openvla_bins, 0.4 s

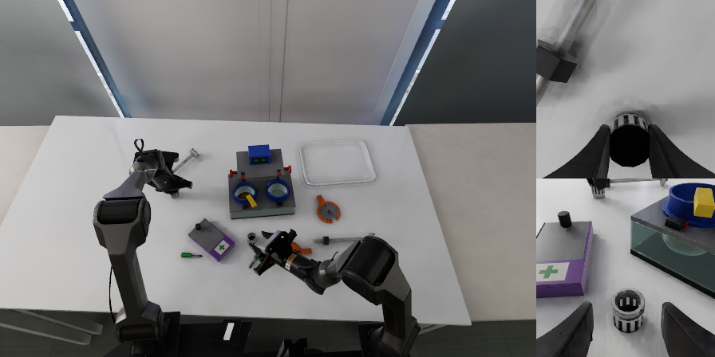R -26 189 962, -69 -29 66, 67 -61 43, 49. L -323 40 1079, 1 40 92, 99 12 -7, 29. Camera 960, 1 -55 -84

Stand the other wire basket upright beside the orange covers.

128 128 128 128 128 128 125 128 128 127 129 128 128 43
